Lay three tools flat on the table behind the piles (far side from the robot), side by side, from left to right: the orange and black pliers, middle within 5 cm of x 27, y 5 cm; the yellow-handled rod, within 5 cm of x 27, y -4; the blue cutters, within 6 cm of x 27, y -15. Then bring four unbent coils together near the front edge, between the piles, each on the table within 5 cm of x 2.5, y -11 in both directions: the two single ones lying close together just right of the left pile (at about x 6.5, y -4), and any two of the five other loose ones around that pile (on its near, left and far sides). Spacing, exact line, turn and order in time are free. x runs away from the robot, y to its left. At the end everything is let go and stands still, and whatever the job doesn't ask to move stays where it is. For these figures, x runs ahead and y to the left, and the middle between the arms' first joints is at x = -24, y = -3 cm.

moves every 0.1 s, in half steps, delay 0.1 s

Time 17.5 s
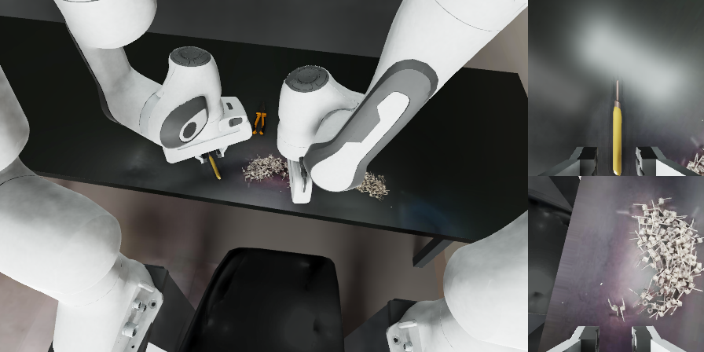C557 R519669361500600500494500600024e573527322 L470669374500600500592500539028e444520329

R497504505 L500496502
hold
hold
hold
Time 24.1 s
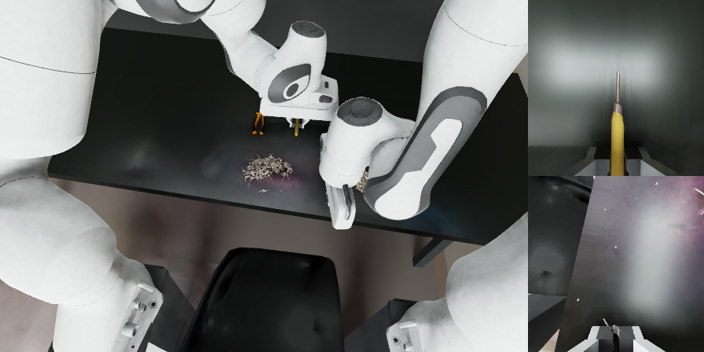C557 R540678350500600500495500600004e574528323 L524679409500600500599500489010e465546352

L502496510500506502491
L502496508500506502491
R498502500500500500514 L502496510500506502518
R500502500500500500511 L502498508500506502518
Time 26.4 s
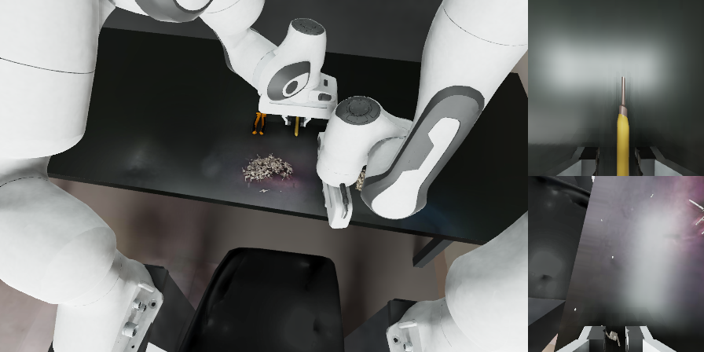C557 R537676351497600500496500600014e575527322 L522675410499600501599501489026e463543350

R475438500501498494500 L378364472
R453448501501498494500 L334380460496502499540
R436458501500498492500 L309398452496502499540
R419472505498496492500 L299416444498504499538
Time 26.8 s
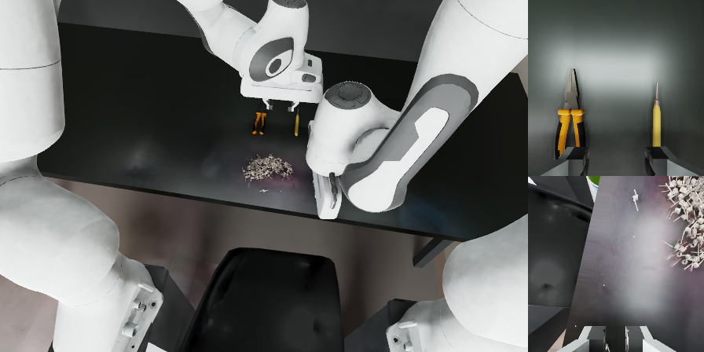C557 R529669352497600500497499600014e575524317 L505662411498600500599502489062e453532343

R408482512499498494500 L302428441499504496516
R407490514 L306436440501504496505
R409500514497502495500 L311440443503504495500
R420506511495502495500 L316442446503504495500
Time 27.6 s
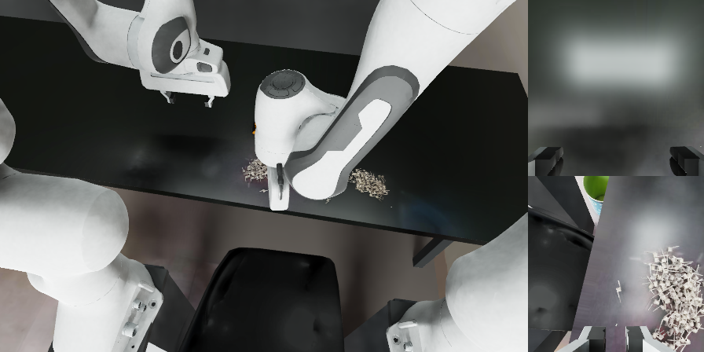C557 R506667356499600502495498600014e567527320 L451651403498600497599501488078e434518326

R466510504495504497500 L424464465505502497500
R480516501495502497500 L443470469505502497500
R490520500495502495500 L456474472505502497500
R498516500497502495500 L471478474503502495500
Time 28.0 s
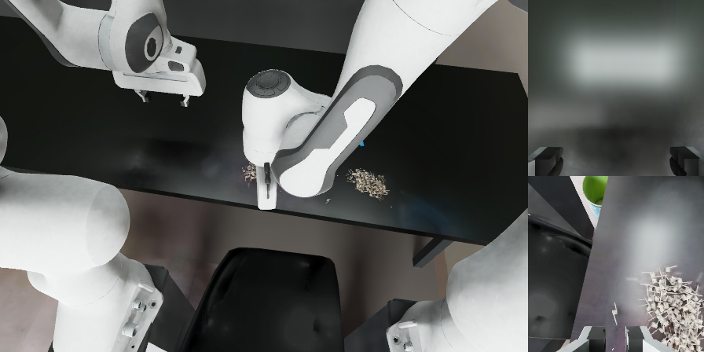C557 R501668357498600501496499600014e565529323 L441649401498600498599502487078e431516321

R502512500 L482480478503502495500
R502506500 L489482480
L493482481
L493482481
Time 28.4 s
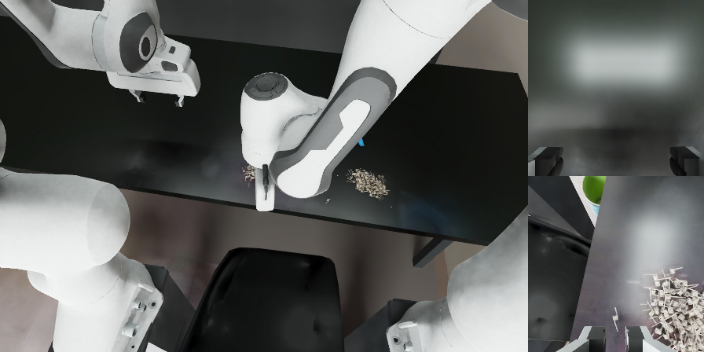C557 R501670357498600500496500600014e564530324 L440649400498600498599501487078e431515320

R504500501 L493482481
R504500501 L494484483
L495486487
L498492492
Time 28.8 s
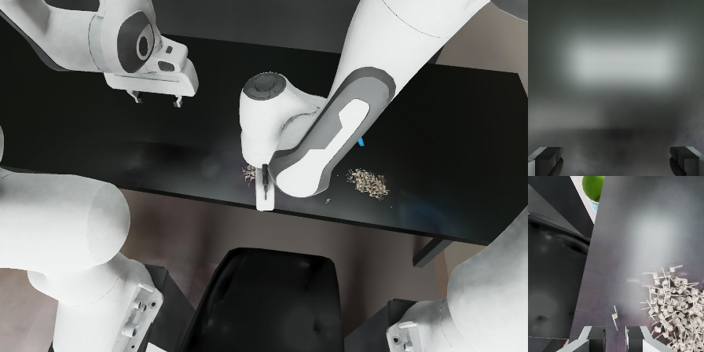C557 R501670357500600500497500600014e564530324 L439647398500600499599500487078e431514317

L501496498
hold
L503504503
L503506503
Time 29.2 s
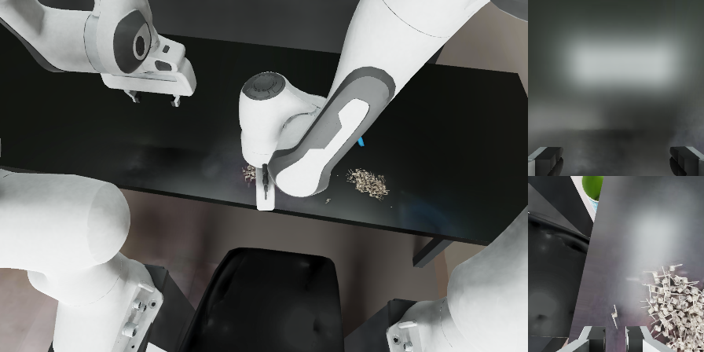C557 R501670357501600500496500600014e564530324 L439646397500600500599500486078e431514315

L501506504
L501506504
L501506504
L501506504
L501506504
L501504504
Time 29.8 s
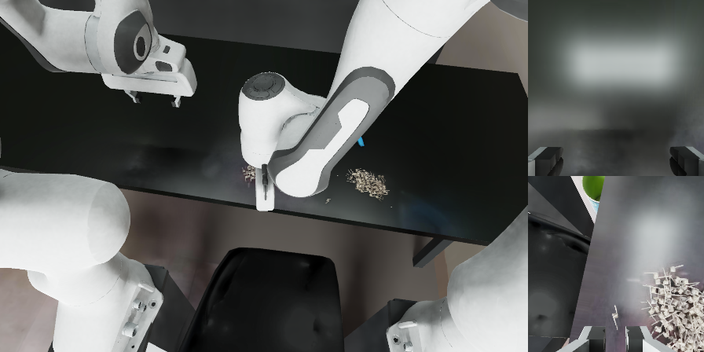C557 R501670357500600500496500600014e564530324 L439647397500600499599500486078e431514315

L501502506
L499500506
L499498506
L501498504
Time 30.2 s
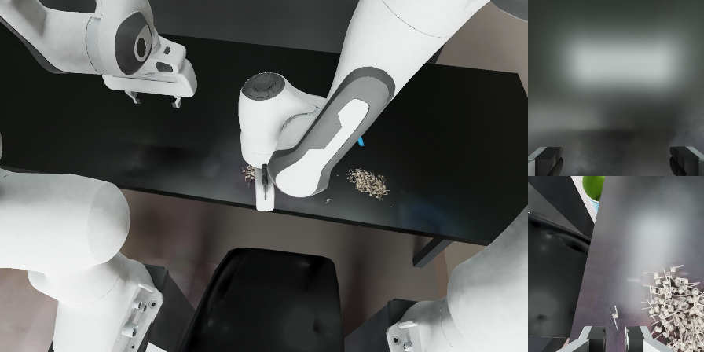C557 R501670357500600500496500600014e564530324 L439647398500600499599500486078e431514316

hold
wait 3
R502512500
R502526500
R502536500
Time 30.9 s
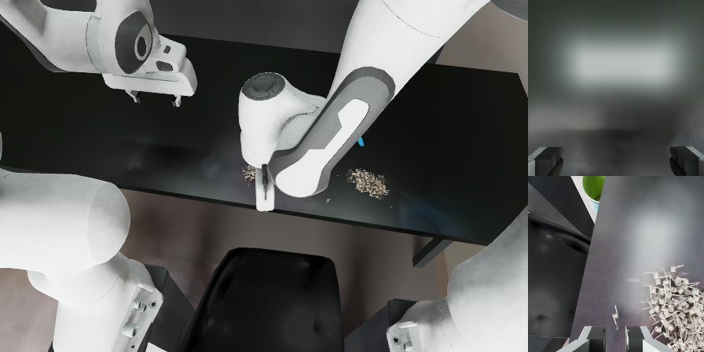C557 R501670357501600500496500600014e564531324 L439647398500600500599500486078e431514316

R500542500
R496540501
R492536502
R490526502
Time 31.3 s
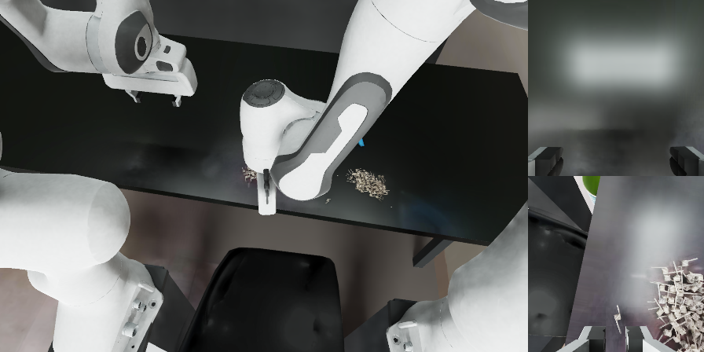C557 R503675356502600499497501600014e563533326 L439647398500600500599500486078e431514316

R490518502
R490512502
R493508504
R495508503
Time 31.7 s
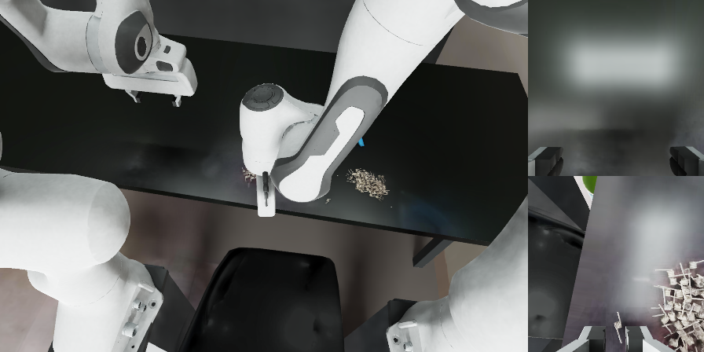C557 R502676356502600499497501600014e562534328 L439647398500600500599500486078e431514316

R494508501
R496510501
R496508499
R498506500
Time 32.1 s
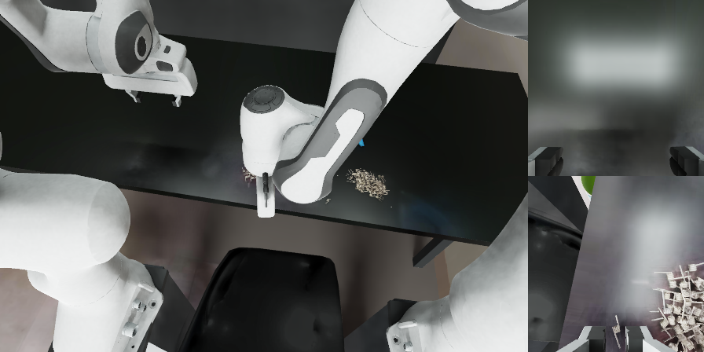C557 R502678357501600500496500600014e561535328 L439647398500600500599500487078e431514316

R498504500
hold
R499502502
hold
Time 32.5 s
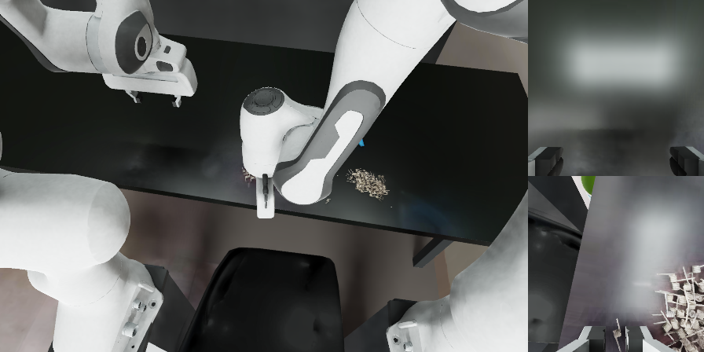C557 R501678357500600500496500600014e560535328 L439647398500600499599500487078e431514316

hold
hold
hold
hold
R500502500
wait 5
R500500500500500500485
R500500500500500500485
hold
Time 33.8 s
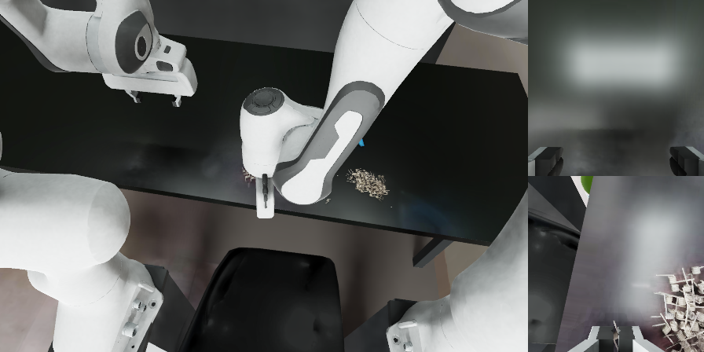C557 R501678357500600500496500600004e561535328 L439647398500600499599500487078e431514316

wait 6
R502484500
R502470500
R529454491
R555442482
R602446469
R636454457
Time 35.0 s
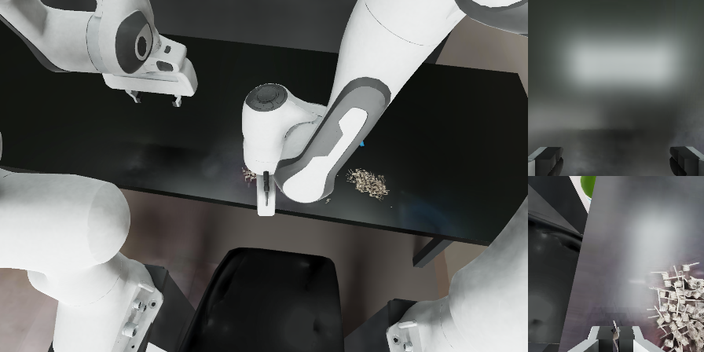C557 R504675357500600500497500600004e564532326 L439647398500600499599500487078e431514316

R646468450
R642480449
R621492454
R598500462
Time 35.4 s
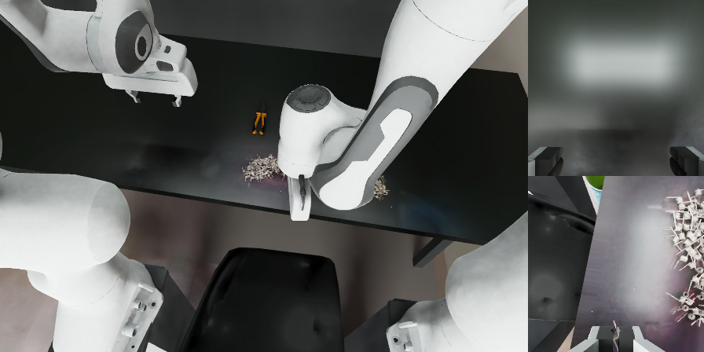C557 R523673351500600499498501600004e570527321 L439647398500600499599500487078e431514316

R569508471
R547512480
R525514486
R510518489
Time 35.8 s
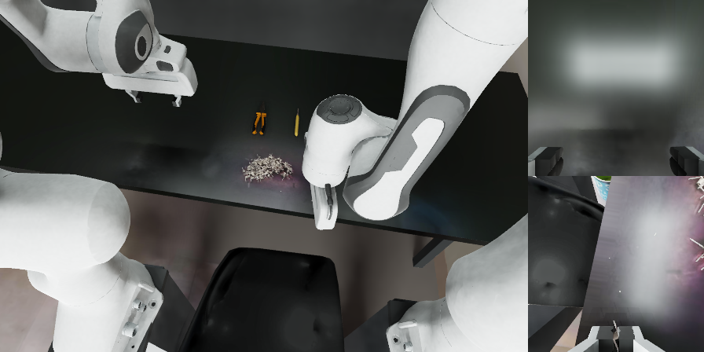C557 R532675349500600500496500600004e571527321 L439647398500600499599500487078e431514316

R502518489
R501518494
R500512498
R500508502
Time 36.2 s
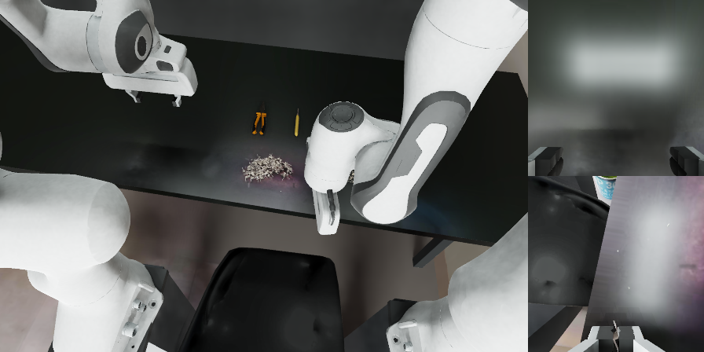C557 R533678347500600500496500600004e569528322 L439647398500600499599500487078e431514316

R499504502
hold
hold
hold
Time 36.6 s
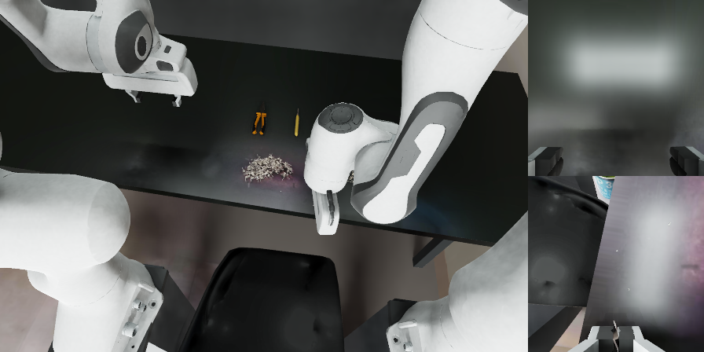C557 R532678347500600500496500600004e569528322 L439647398500600499599500487078e431514316

R500500500500500500514
R502500500500500500511
R502500500500500500510
hold
hold
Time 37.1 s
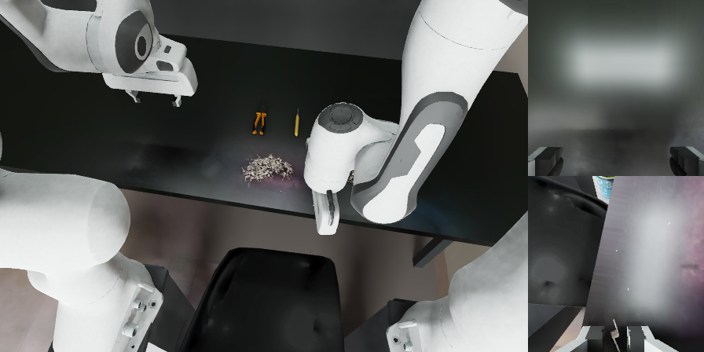C557 R533678347500600500496500600014e569528322 L439647398500600499599500487078e431514316

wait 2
R500486500
R500470500
R483450508498502500500
R473430517500504498500
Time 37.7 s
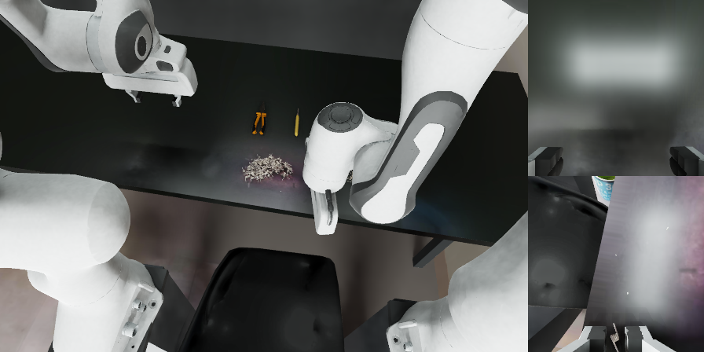C557 R530677348498600499498501600014e570527321 L439647398500600499599500487078e431514316

R446432534501506496500
R423440548501508494500
R395458561501510494500
R375476572499512494500
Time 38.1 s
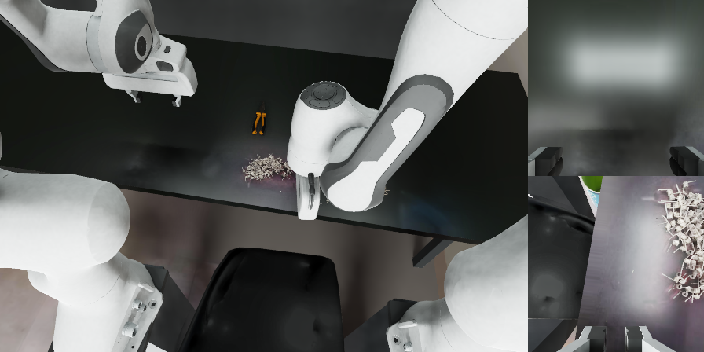C557 R519668354498600501503499600014e570525319 L439647398500600499599500487078e431514316

R370490573497512497500
R367504570493514498500
R384514557491514498500
R401518549491512498500
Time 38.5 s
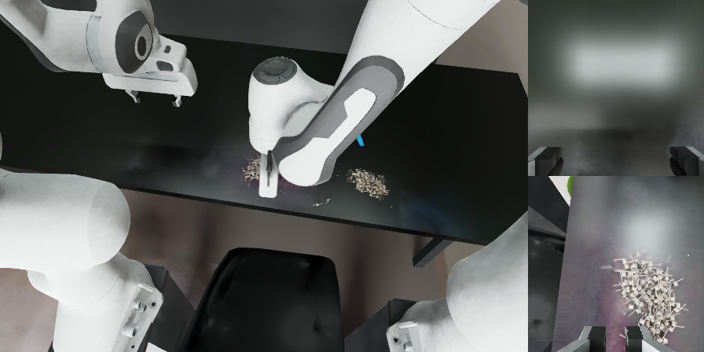C557 R500665365499600503508497600014e565529322 L439647398500600499599500487078e431514316

R423518539493510498500
R440516533493510498500
R460518522493508498500
R475522514495506497500
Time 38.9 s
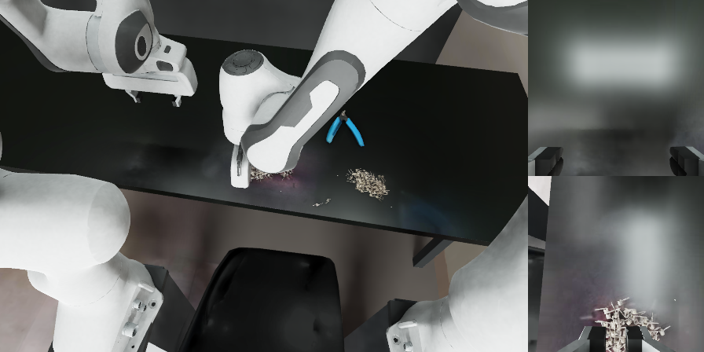C557 R490668370498600502512498599014e561535328 L439647398500600499599500487078e431514316

R487516507495504497500
R495510503495502495500
hold
hold
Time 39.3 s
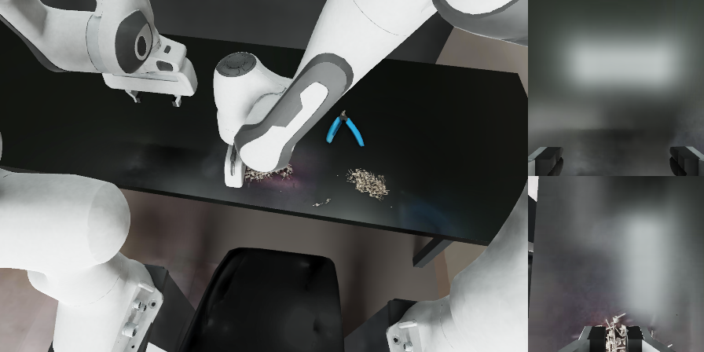C557 R488670371499600501513499599014e559537330 L439647398500600499599500487078e431514316

R500496500
R500496498
R500496498
R499496496
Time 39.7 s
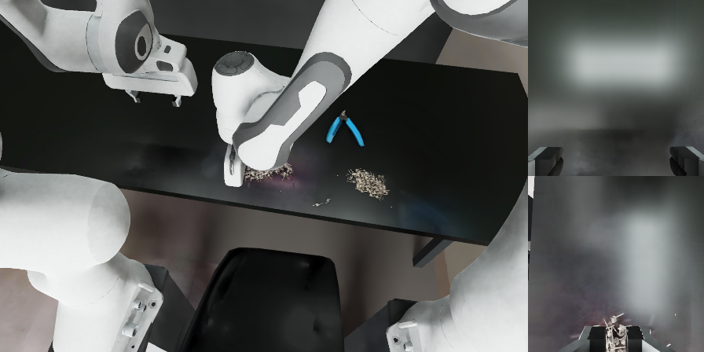C557 R488670372500600500514500599014e559538330 L439647398500600499599500487078e431514316

R499496496
hold
hold
hold
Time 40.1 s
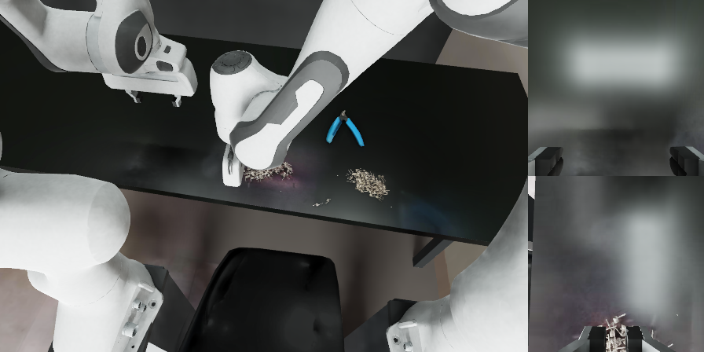C557 R488670371501600499514501599014e559538330 L439647398500600499599500487078e431514316

hold
hold
hold
hold
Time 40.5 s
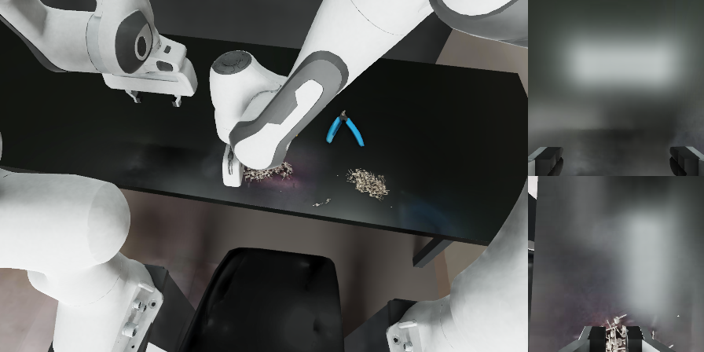C557 R488670371500600499513501599014e559538330 L439647398500600499599500487078e431514316

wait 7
R502512500
R504526499
R504536499
R502544500
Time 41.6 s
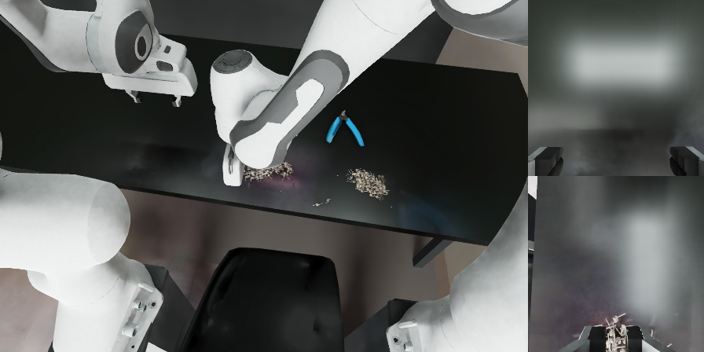C557 R488670371501600499513501599014e559538330 L439647398500600499599500487078e431514316

R498546500
R494544501
R489536505
R487528507505500505500
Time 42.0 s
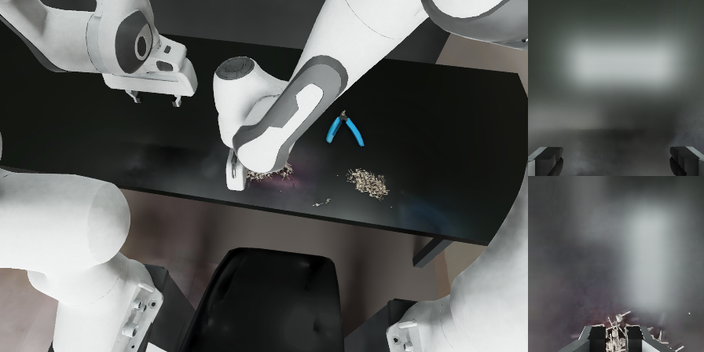C557 R490674370502600497513502599014e558539331 L439647398500600499599500487078e431514316

R488524509505500505500
R488522509505500503500
R488522509505502503500
R487522507
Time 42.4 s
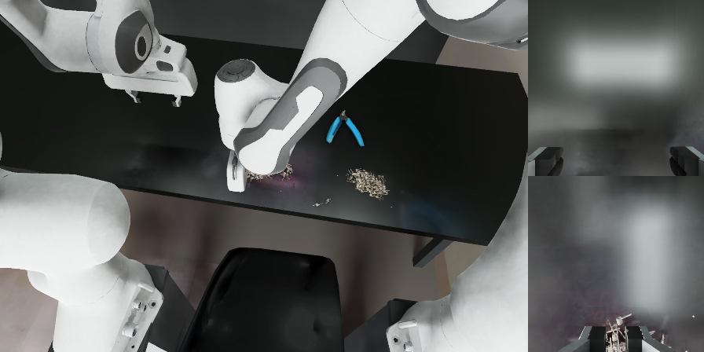C557 R490675370501600498513502599014e558540332 L439647398500600499599500487078e431514316

R489520505
R491518504
R491514506
R493514504
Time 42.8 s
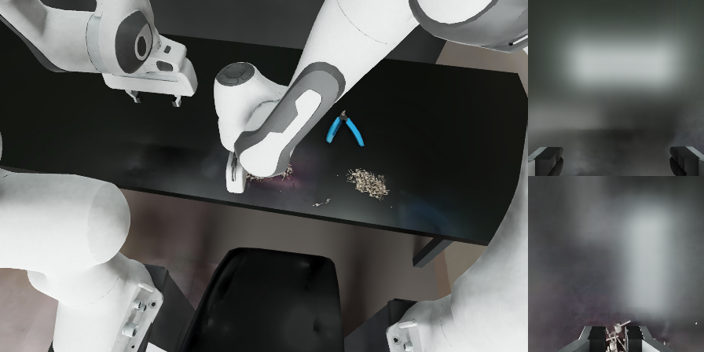C557 R489677371501600499513501599014e557541333 L439647398500600499599500487078e431514316

R495510503
R498506500
hold
hold
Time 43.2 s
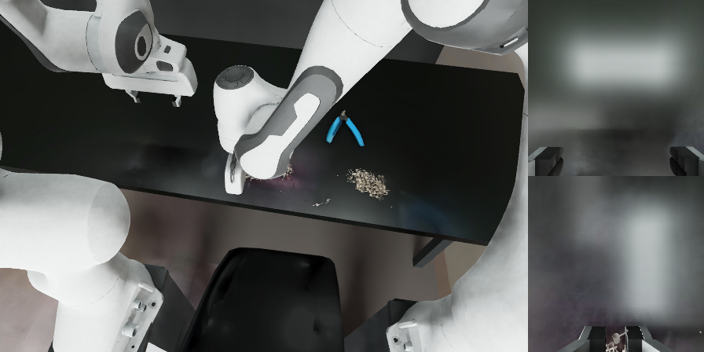C557 R488678371500600499514501599014e556542333 L439647398500600499599500487078e431514316

hold
hold
R500500500
R500502500
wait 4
R500500500500500500486
R500500500500500500486
hold
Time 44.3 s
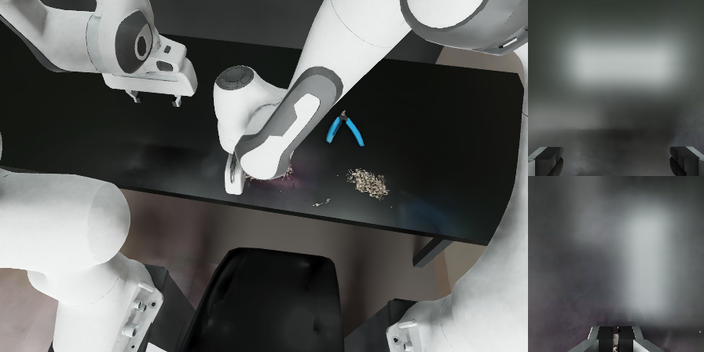C557 R488678371500600500514500599004e556542333 L439647398500600499599500487078e431514316

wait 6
R500486500
R502472500
R524458490
R549446480
R591446461
R625452445
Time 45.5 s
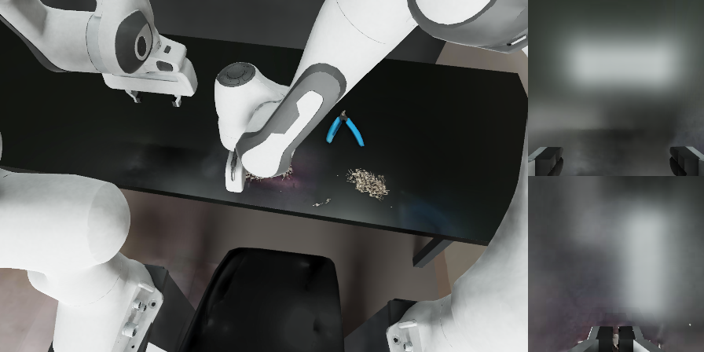C557 R491675371500600501515499599004e559539331 L439647398500600499599500487078e431514316

R648464433
R661472424
R649480429
R635486436
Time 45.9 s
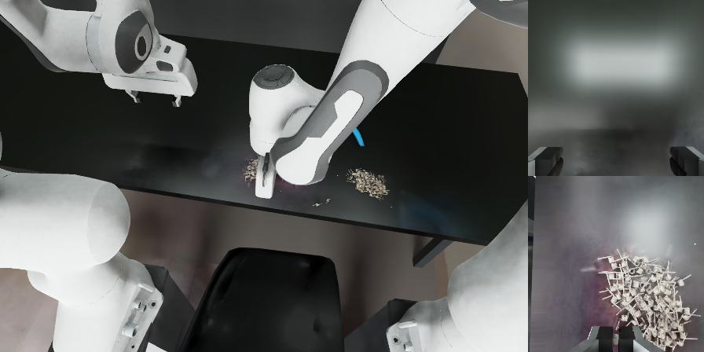C557 R510673363499600499516501599004e566532326 L439647398500600499599500487078e431514316

R607494449
R586500456
R560506469
R544510477
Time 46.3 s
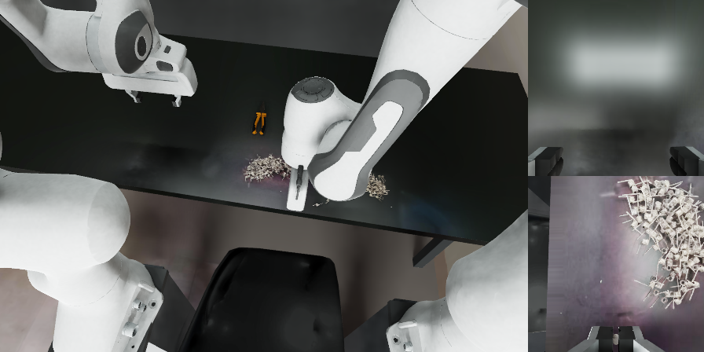C557 R523675358499600499515501599004e569529323 L439647398500600499599500487078e431514316

R527512483
R513514486
R505514488
R502514491
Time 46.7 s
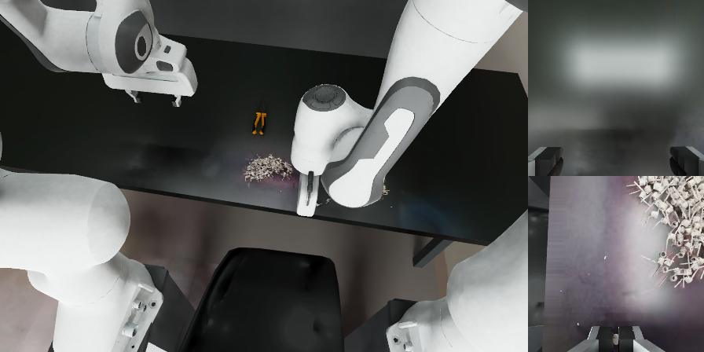C557 R526677357500600500514500599004e569529324 L439647398500600499599500487078e431514316

R502510493
R503506497
R502504500
hold
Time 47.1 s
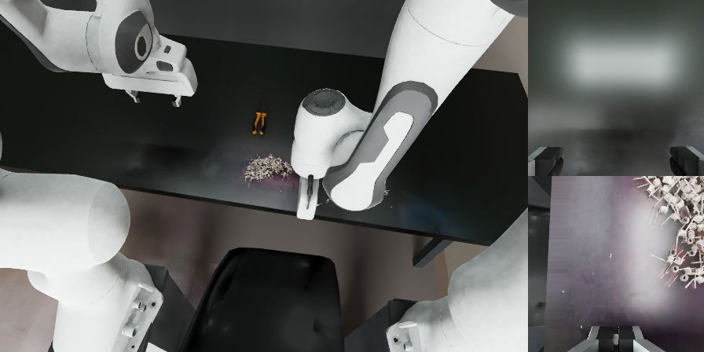C557 R526678356500600500514500599004e568530324 L439647398500600499599500487078e431514316

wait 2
R502502500500500500514
R502502500500500500511
R502500500500500500510
hold
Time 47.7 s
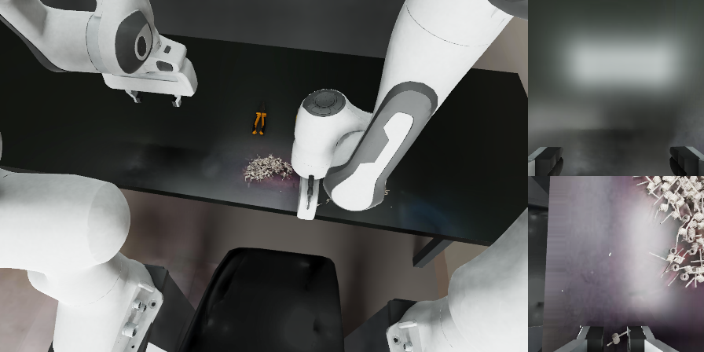C557 R526678356500600500514500599017e568530325 L439647398500600499599500487078e431514316

hold
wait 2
R500484500
R500468500
R488448511500524500500
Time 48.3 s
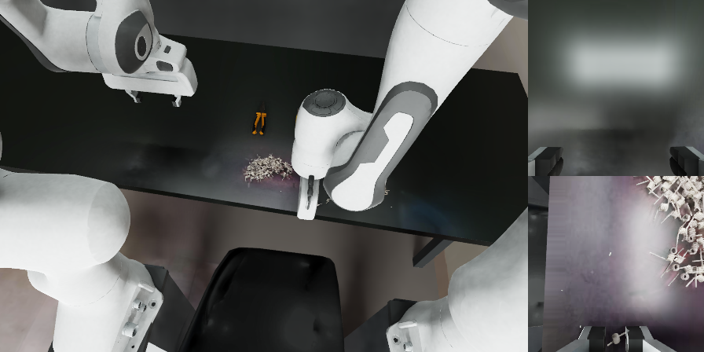C557 R526678356499600500514500599014e568529324 L439647398500600499599500487078e431514316

R479430524500548498500
R467432541499568496500
R453442553499578494500
R442460559499582494500
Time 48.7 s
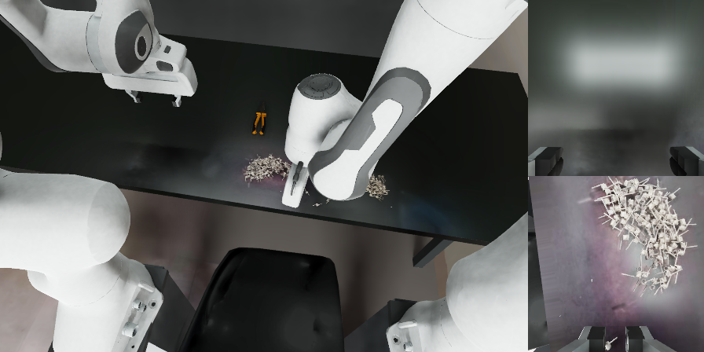C557 R520670362498600501541500591014e568527321 L439647398500600499599500487078e431514316

R435476563497586497500
R429488563495586497500
R427500565495588497500
R429508565493584498500
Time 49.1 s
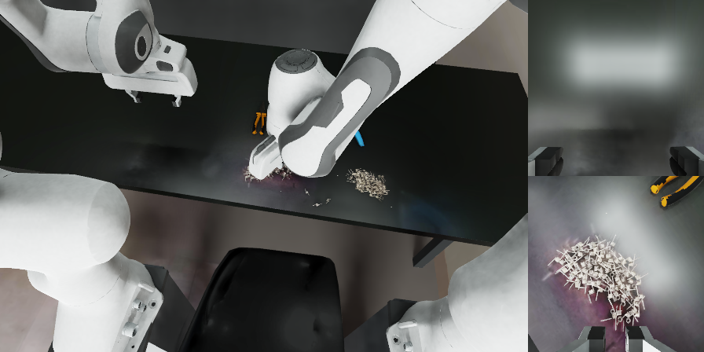C557 R510666372499600502576500565014e564528321 L439647398500600499599500487078e431514316

R431514564493580498500
R441516553493568498500
R450516547493558498500
R466520531493542498500
